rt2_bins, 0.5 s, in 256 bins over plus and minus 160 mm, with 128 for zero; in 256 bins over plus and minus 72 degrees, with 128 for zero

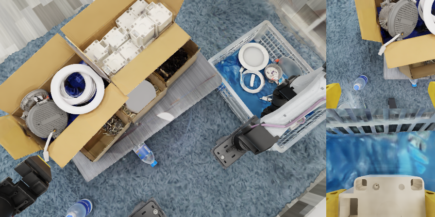R -58 -484 62, -51 -1 -86, 3 100 -3, 74. L 276 275 560, 47 1 -88, -1 -100 -2, 94. Camera 148 -3 996, 15 -11 -98, -61 -79 0

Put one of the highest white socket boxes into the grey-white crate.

0 128 129 128 128 128 128 167 128 128 128 128 128 128 0
